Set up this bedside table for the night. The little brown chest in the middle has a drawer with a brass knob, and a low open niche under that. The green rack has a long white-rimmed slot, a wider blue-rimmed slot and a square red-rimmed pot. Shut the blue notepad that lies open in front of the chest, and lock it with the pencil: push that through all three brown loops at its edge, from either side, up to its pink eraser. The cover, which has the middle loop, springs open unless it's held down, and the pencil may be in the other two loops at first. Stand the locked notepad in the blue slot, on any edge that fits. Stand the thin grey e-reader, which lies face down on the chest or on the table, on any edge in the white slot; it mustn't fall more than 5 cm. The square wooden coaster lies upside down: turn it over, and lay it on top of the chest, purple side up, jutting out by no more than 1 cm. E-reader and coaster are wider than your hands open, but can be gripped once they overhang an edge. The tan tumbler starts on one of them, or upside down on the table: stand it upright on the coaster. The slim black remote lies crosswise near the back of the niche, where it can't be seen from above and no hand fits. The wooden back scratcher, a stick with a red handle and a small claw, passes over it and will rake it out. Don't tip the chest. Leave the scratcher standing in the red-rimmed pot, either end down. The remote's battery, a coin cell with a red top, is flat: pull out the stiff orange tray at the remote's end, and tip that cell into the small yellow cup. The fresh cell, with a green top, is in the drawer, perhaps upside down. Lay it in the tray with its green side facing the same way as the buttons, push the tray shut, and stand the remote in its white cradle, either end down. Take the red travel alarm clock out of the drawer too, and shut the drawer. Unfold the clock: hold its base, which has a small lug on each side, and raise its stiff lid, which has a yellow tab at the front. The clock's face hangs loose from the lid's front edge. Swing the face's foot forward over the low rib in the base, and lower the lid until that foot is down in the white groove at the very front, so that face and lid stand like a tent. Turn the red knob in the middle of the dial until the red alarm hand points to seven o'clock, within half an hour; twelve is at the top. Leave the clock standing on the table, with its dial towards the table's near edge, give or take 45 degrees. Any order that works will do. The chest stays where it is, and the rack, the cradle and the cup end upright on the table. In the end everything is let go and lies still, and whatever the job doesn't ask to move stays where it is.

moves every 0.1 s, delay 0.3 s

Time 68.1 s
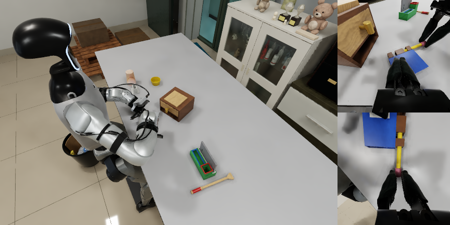C548 R484680372503595531600499491011e484619320 L485676397579540453447505415000e404646411

R501501506
R500501506
R501501506
R500501506 L500499500
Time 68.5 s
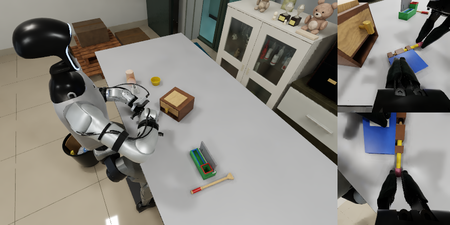C548 R484680374503595531600499491011e484620322 L485676397578541453447505416000e404646411

R501501506
R500501507
R500501506
R500500506
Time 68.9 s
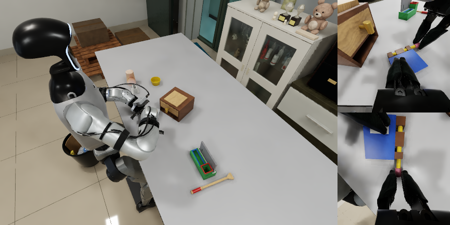C548 R485680377504595531600499491011e485620325 L485676397578541453447505416000e404646411

R501500506
R500501506
R501501507
R501501507
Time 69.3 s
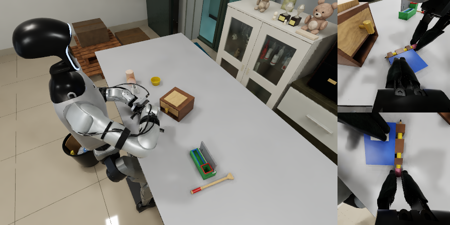C548 R485680379504595531600499491011e485621327 L485676397578541453447505416000e404646411

R501500506
R500500500
R500500500
hold
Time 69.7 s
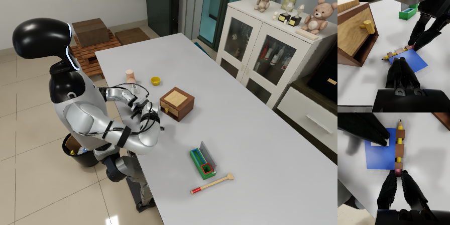C548 R485680381503595530600499491011e486621330 L485676397578541453447505415000e404646411

hold
hold
L496491502
L491482505
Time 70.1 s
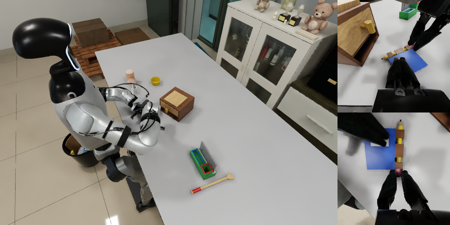C548 R485680382503595530600500491011e486621330 L485676397579541454447505415000e404646411

L483473511
L481465516500500497500
R504488498499498493490 L487457526500493495500
R507476495498496485490 L494453535501485495500
R511467490498492480490 L499451542501479495500
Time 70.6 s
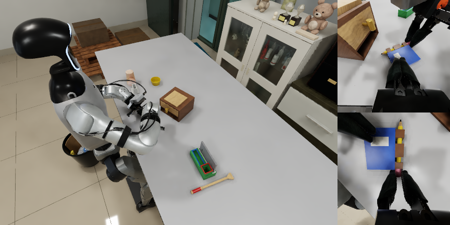C548 R485680382503595530600500491011e486621330 L479673399576545453447503415000e400645412

R515466487499489478490 L499451546502477496500
R521467482499485478490 L500466532501484496500
R523468481500482478490e500467473 L500480517501492497500
R536470479501480482490e494457462 L502491506501498497500
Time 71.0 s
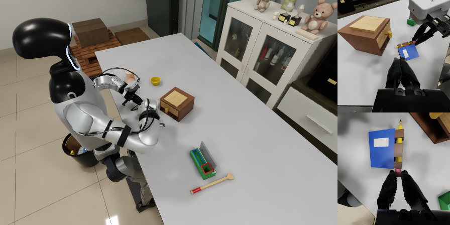C548 R488675380515595529599486495011e487619329 L476662409582543464458503409000e395643414

R543474479502478487490 L502493503502499497500
R550483478502478499490 L503493502502500497500
R555489478501477507490 L503493502502500497500
R554489465499481511490 L503494502501500497500
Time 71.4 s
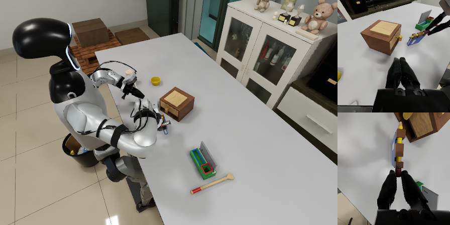C548 R500663370532589533591462514011e487606319 L474655416587543475471503404000e395642414

R549486451497484511490 L502496501
R543481440499489503490 L501497501
R541480440502491496490
R537481444507495486490
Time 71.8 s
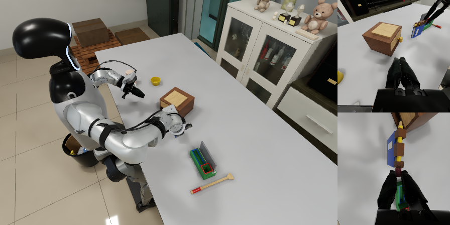C548 R517659362514590541589471534011e483599311 L475654417588542476471505404000e395642414

R536482450510499479490
R529484462512504474490
R525485473513507472490
R521490481512508473490
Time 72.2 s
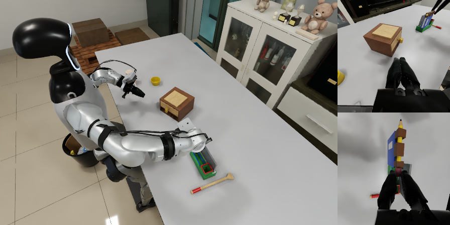C548 R530655342513589544584467542011e481600309 L475654417588541476472505404000e395642414

R518496489511508475490
R516504494507506483490
R514511496503504491490
R510508496501502496490
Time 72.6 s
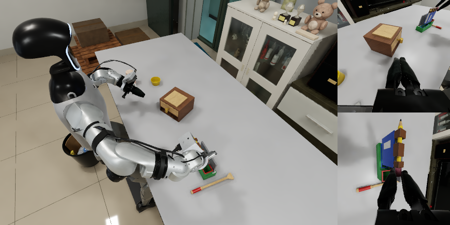C548 R538654334540575553573439531011e478601305 L475654417588541476472505404000e395642415

R507502492500503497490
R505497491500503498490
R504497493500503498490
R503497493
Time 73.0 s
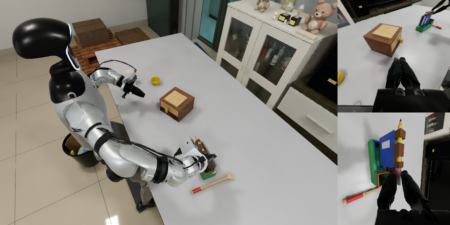C548 R541658335548568556567431527011e478605305 L475654417588541476472505404000e395642415

R503497493
R503497494
R502498497
R502498497
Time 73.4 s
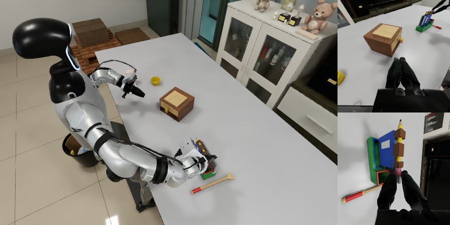C548 R542657334549567555567430526011e478605305 L475653417588541476472505404000e395642415

R501499499
hold
hold
hold
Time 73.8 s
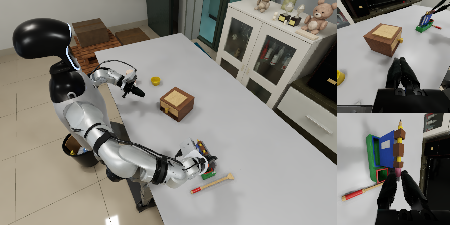C548 R542657333550567554566430525011e478605305 L475653417588541476472505404000e395642415

R499502501501499501490
R497504501502498501490
R496506501503497501490
R495507501503497501490
R498506502503497501490
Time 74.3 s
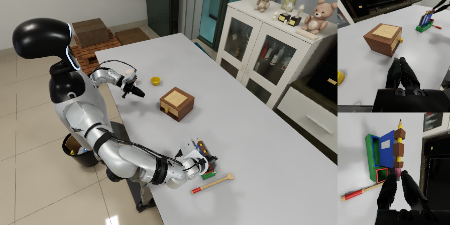C548 R542657333550567555567430525011e478605305 L475653417588541476472505404000e395642415

R499505502
R500505501
R500505500
R500506500499500500490
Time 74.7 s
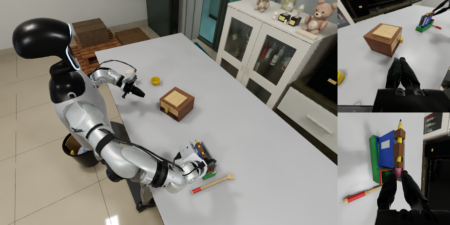C548 R541660333548566558567430524011e479608306 L475653417588541476472505404000e395642415

R500506500
R499508500497500499490
R499510501495499499490
R497509501496499500490
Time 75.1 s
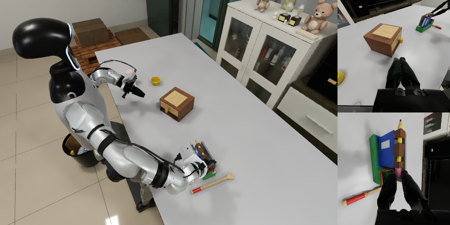C548 R541661333548565559567429524011e479610307 L475653417588541476472505404000e395642415

R498509502495499500490
R498508504496499499490
R498508502496499499490
R499504501
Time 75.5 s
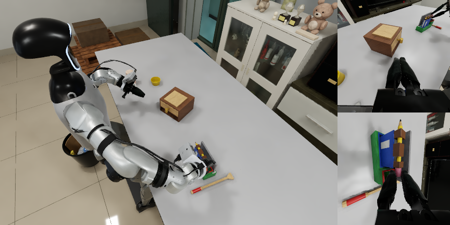C548 R541663333549566556566429526011e479609307 L475653417588541476472505404000e395642415

R499503499
R498504499
R498504499
R498504499
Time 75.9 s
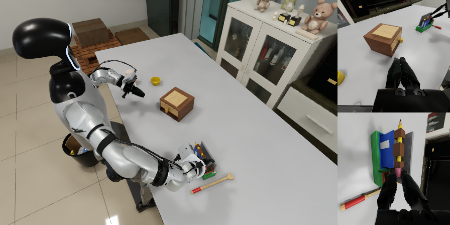C548 R542664334550566555564428527011e479609307 L475653417588541476472505404000e395642414

R498503499
R498503499
R500500500500500500490
hold
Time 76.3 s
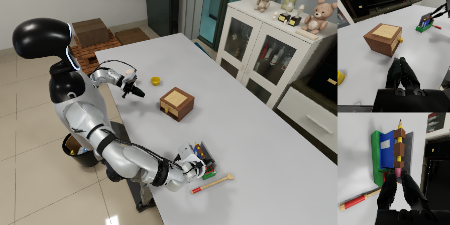C548 R542664334550566555564428528011e479609307 L475653417588541476472505404000e395642414

hold
hold
R500500500500500500514
R500500500500500500509
R500500500500500500506
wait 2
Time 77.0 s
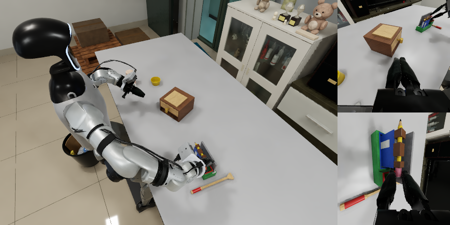C548 R542664334550567555564428528017e479609307 L475653417588541476472505404000e395642415

hold
hold
hold
R495491495
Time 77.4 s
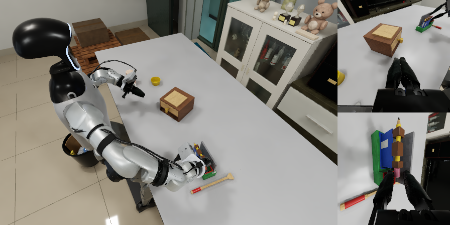C548 R542664334550567555564429528020e479608306 L475653417588541476472505404000e395642415

R490483489
R486484485507503505500
R487491487514506510500
R489500488522511513500
R494502487527515512500
R495504487529519508505
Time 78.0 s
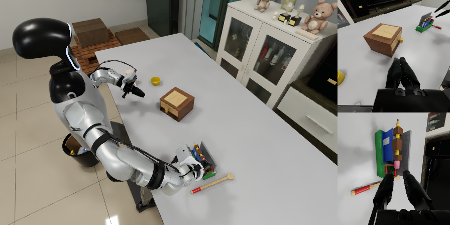C548 R538661328549568555567431525020e476606303 L475653417588541476472505404000e395642415

R498501485529521504505
R498501485527523502505
R498502487527524502500
R498501486526525502500
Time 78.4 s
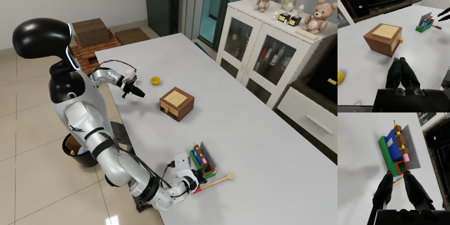C548 R533665324549559564580441493022e474613302 L475653417588541476472505404000e395642415

R497503488526526503500
R498503488524527506500
R497502487523527508500
R498502487521527511500
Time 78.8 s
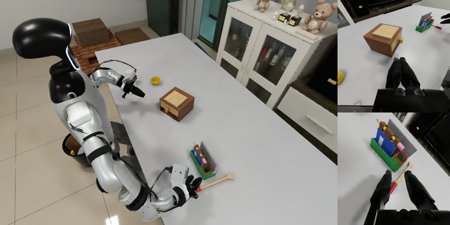C548 R531667320565543563575453454026e468618300 L475653417588541476472505404000e395642415

R497503487520527513500
R497503488517526516500
R496504488516526519500
R497503493511517513500
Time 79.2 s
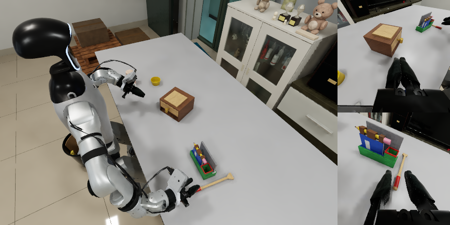C548 R530668316579536549559475423026e465616296 L475653417588541476472505404000e395642415

R497504498506509507500
R497503500502503502500
R498502500
R498501499
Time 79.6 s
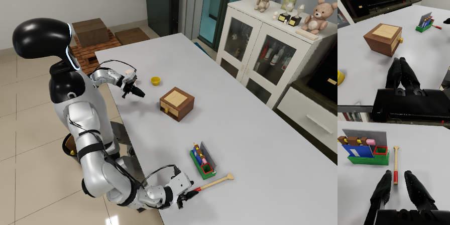C548 R530668313583544535540496409026e464609295 L475653417588541476472505404000e395642415

R498501499
hold
hold
hold
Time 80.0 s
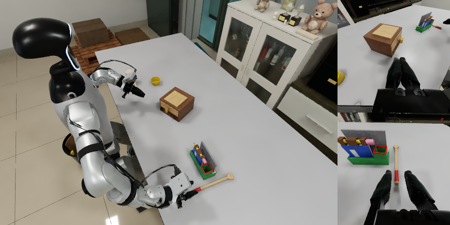C548 R530668313583544533538498408026e464609295 L475653417588541476472505404000e395642415

hold
R504508501
R507515502
R508519501
R505518501
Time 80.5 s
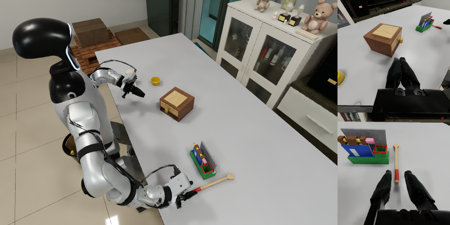C548 R529669313583545533538499407026e464610295 L475653417588541476472505404000e395642415

R503514500
R502512501
R502511501
R502511502
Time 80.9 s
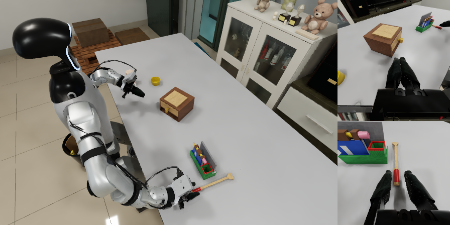C548 R532674313584544532536499407026e465616297 L475653417588541476472505404000e395642415

R502510502
R502510502
R502509502
R501506502
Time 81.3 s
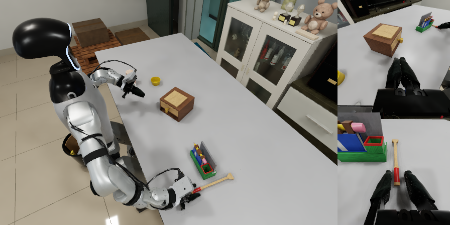C548 R533677313584544532536499407026e465619298 L475653417588541476472505404000e395642415

R499503502
R499503503e496502499
R499502503
hold
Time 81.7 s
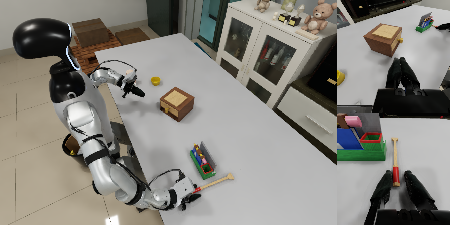C548 R534679313584544532536498407026e466622299 L475653417588541476472505404000e395642415

hold
hold
hold
R499501500499499501474
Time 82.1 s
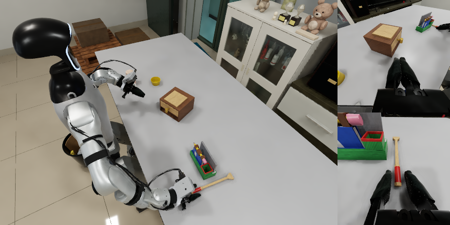C548 R534679314583544533537499407026e465622299 L475653417588541476472505404000e395642415

R500500500500500501474
R500500499500500500486
R500500500500500500489
R499501499500500500488
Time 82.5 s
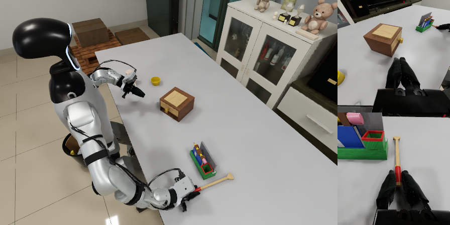C548 R534679314583545533538498408013e465622299 L475653417588541476472505404000e395642415

R499501500500500500488
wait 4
R497486501501503496490
R494471501502506492490
R488464506505510482490
R485464512509514474490
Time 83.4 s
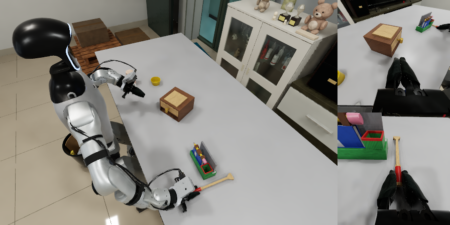C548 R534679314583545532537498407012e464622299 L475653417588541476472505404000e395642415

R473464520511508471490
R464460526511501470490
R457469540506487477490
R455480552501477484490
